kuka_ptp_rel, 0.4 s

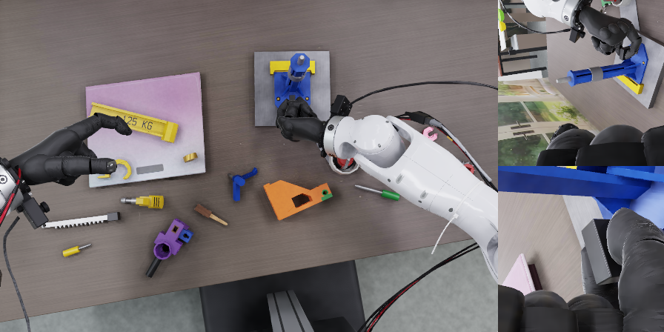R joints -38 -56 4 -69 -118 -10 -22, 552 -73 60, 50 -7 -86, -15 -99 -1, 10, tips 17 -131 190, 17 -155 186, -3 -123 118, 10 -123 107, 23 -120 99. L joints 34 -16 -35 -87 -51 11 -54, 450 239 387, -28 -96 -6, 66 -15 -74, 74, tips -50 97 200, -41 186 201, -27 122 116, -12 121 111, 6 120 104. Camera 347 50 1167, 8 -1 -100, -16 -99 0

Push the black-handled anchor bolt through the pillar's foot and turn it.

R: PTP_REL {A1 -0.56, A2 -0.79, A3 -0.28, A4 1.61, A5 -0.28, A6 0.87, A7 -0.37}
R: GRIP(0.0)
R: SET_index({index_x 0.4, index_y 0.9, index_z -0.6})
L: GRIP(74.8)
